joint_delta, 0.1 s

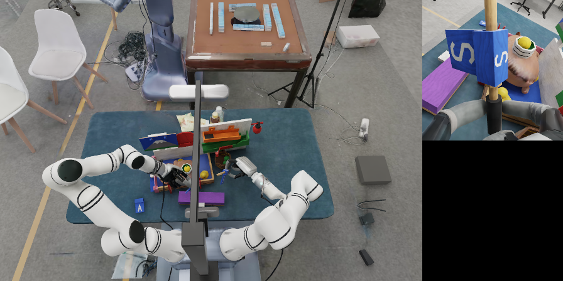R joints 40 -89 -11 -75 -86 80 29, 358 -120 157, -8 88 -48, 89 28 36, 15, tips 3 99 117, -12 115 149, -15 79 83, -30 81 74, -49 81 77. L joints -79 -31 -22 -118 41 -31 288, 234 48 309, -35 -92 -18, 49 -2 -87, 43, tips 6 88 128, 26 126 147, 27 71 84, 38 80 72, 51 86 60. Camera -151 -24 1290, 52 -2 -85, -4 -100 0

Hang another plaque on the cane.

R500500500500500500500485t500500500i500500500r500500500l500500500 L538479406533415469569457t500500500i500500500m500500500r500500500
